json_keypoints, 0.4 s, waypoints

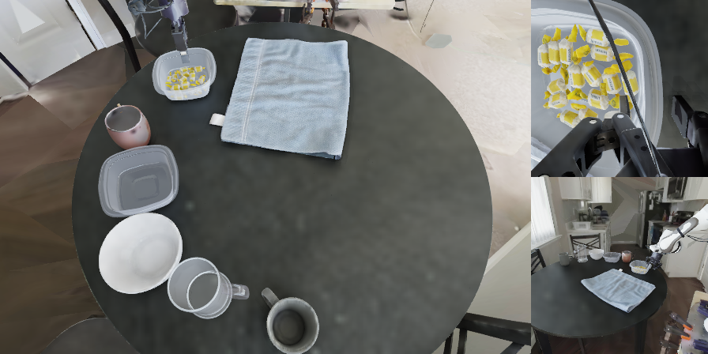R 494 -374 35, 36 8 -93, -91 -20 -37, 45. Camera 1220 -106 676, -45 -1 -89, -4 100 0
{"arm": {"points": [451.4, -383.9, 146.4, 523.6, -367.6, 46.6, 464.9, -380.3, 22.9]}}

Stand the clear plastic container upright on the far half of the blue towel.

{"arm": {"points": [452.8, -388.3, 148.7, 505.8, -376.8, 41.2, 487.5, -380.8, 33.6]}}
